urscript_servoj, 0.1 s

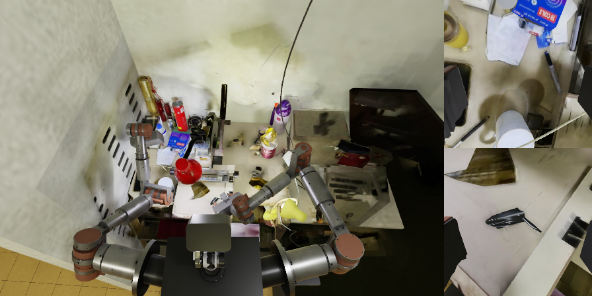R joints -7 91 0 -115 40 95 92, 320 -18 200, 58 37 -73, 54 -84 0, 71. L joints -141 -103 83 -93 14 121 -17, 615 346 255, 36 -10 -93, 16 -97 17, 71. Camera -181 -47 1373, 57 2 -82, 1 -100 -2
servoj([-0.1212, 1.5901, 0.0063, -2.0076, 0.6929, 1.6607, 1.6114]) # right
rq_move(2) # right
servoj([-2.4685, -1.7998, 1.4442, -1.6295, 0.2495, 2.1069, -0.2929]) # left
rq_move(4) # left

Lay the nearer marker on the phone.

rq_move(0) # right
servoj([-2.4577, -1.7894, 1.4668, -1.6014, 0.2317, 2.0934, -0.3271]) # left
rq_move(1) # left
